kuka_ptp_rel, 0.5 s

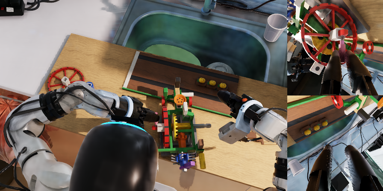R joints -21 -62 -12 0 -50 -64 33, 319 -192 150, 66 49 -57, -7 79 61, 21. L joints -61 55 -45 -21 46 -49 -36, 246 -20 120, 22 -72 -66, 61 63 -48, 9. Camera -90 -50 860, 47 8 -88, 16 -99 0

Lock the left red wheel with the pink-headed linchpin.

R: GRIP(19.9)
L: PTP_REL {A1 -0.67, A2 -0.22, A3 -0.75, A4 2.56, A5 -2.06, A6 -0.85, A7 0.62}
L: GRIP(0.0)
